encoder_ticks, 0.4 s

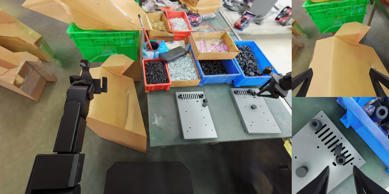R joints -61 38 99 1 -23 68 -24, 572 -546 53, 21 25 -94, 76 -65 0, 42. L joints 5 -8 0 94 1 1 -43, 599 268 108, 83 9 -55, 3 -99 -12, 99. Torso joints 45. Base. Camera 218 26 586, 52 0 -86, 0 -100 1
1359,2479,3173,2057,1787,2818,1770,42,2107,1952,2052,3114,2065,2058,1559,99,45,0,0,2048

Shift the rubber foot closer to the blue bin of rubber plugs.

1360,2479,3163,2054,1786,2818,1789,44,2107,1952,2052,3124,2065,2058,1544,99,48,0,0,2048
